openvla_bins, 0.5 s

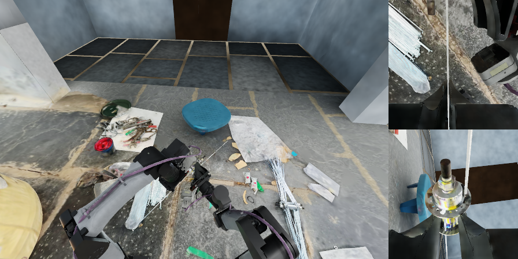R 6 176 749, -68 -60 43, 10 -65 -75, 22. L -86 238 648, 21 51 84, 74 48 -47, 1. Camera 876, 0 -70 -71

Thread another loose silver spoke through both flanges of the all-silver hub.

128 128 128 128 128 128 0 134 124 132 128 129 129 0
